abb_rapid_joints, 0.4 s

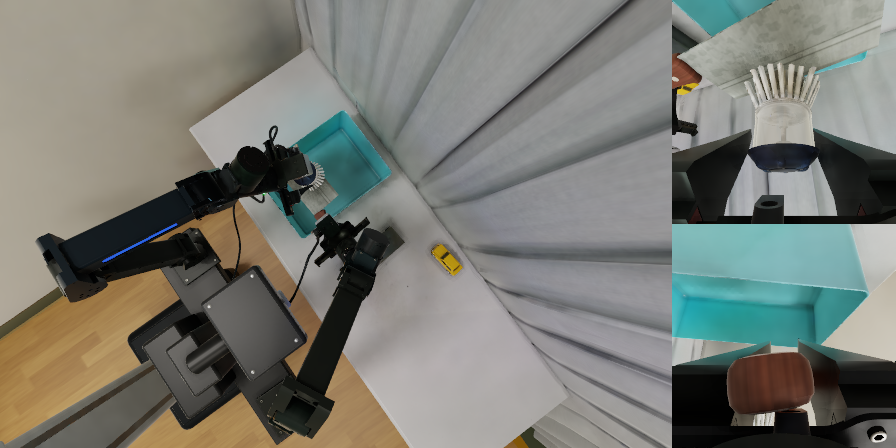R joints 29 121 87 -29 -42 -57, 364 91 177, -3 73 -68, -99 -10 -7, 22. L joints -1 76 55 -22 9 16, 382 220 281, 74 -15 -66, 30 95 11, 56. Camera 341 27 1003, 5 7 -100, 83 -56 0
T_ROB_R: MoveAbsJ [29.0,121.4,87.0,-28.9,-42.2,-56.7], vmax, fine, tool0;
T_ROB_R: g_MoveTo 21.6;
T_ROB_L: MoveAbsJ [-1.4,76.2,55.2,-21.6,9.3,16.4], vmax, fine, tool0;
T_ROB_L: g_MoveTo 55.6;

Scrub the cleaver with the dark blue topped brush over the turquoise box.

T_ROB_R: MoveAbsJ [28.9,121.4,86.9,-28.8,-41.9,-56.8], vmax, fine, tool0;
T_ROB_R: g_MoveTo 10.5;
T_ROB_L: MoveAbsJ [-9.1,82.1,60.2,-21.9,10.2,24.7], vmax, fine, tool0;
T_ROB_L: g_MoveTo 15.1;
